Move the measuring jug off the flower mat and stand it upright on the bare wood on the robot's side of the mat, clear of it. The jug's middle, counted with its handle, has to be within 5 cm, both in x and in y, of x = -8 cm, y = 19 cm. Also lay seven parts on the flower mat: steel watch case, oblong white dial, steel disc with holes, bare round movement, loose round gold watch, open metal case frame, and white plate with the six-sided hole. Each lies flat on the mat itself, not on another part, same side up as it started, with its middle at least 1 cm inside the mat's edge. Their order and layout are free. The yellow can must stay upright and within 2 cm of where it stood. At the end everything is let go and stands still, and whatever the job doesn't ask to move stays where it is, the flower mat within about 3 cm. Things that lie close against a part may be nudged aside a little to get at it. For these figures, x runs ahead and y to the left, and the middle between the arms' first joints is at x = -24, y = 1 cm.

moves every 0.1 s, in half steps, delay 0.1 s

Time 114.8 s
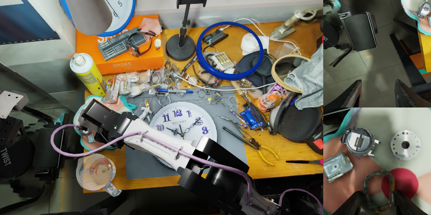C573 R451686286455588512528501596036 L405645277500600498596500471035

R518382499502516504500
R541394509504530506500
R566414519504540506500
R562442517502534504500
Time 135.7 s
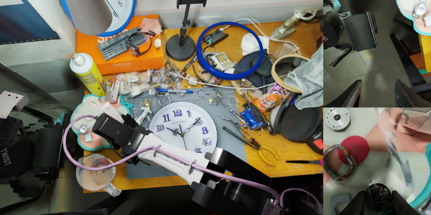C573 R462684290462584540573501569027 L405645277500600498596500471035

R502516500502500500507
R502516500
R502516502
R502512502
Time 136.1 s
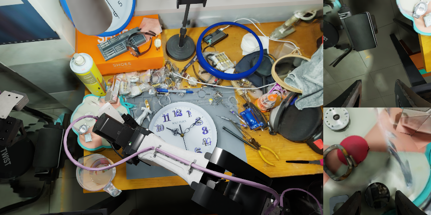C573 R462685290462583540573500569035 L405645277500600498596500471035

R500512500
R502512500
R506498496
R509482491
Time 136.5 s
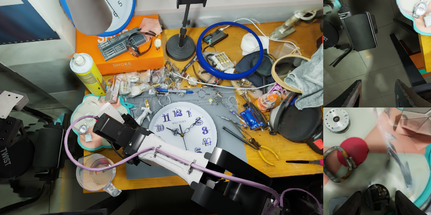C573 R462685290461582541573500569035 L405645277500600498596500471035

R515460487
R519434482
R523406488498494496495
R526386494496488494495
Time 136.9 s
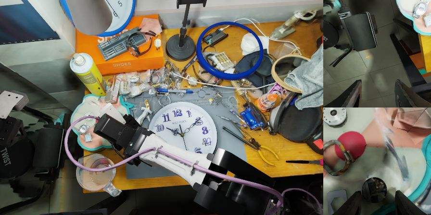C573 R464683289463584540573499568034 L405645277500600498596500471035

R545408514495484492491
R561434531493482493491
R580462544491482489491
R564478527493484491491
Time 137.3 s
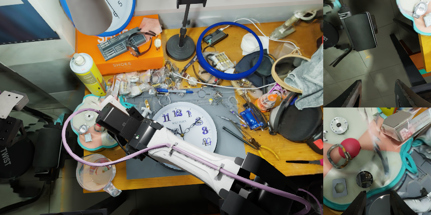C573 R470672293463585538570498572023 L405645277500600498596500471035

R560484517491480491491
R562482517491476491492
R568476524491474493493
R560472523494480495495
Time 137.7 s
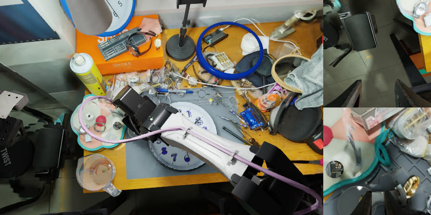C573 R480673299467589533565497576011 L405645277500600498596500471035

R560470523494480495500
R560474519494476495500
R566472525492474495500
R554468524494478497500
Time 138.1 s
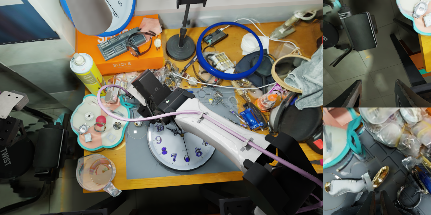C573 R491674306470591528560495580005 L405645277500600498596500471035

R552464528494478497500
R548464528494476497500
R557470533494474497500
R550480524492478497500
